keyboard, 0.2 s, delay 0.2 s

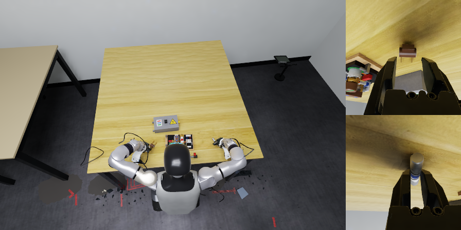R 282 1169 510, -24 87 44, -88 0 -48, 12. L -173 1129 459, 22 91 35, -85 0 53, 34. Camera 1181, -1 85 53, 100 1 0

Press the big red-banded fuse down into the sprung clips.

R> a8 r4 s5 x12 L> d5 f17 w6 k1 j1 x1
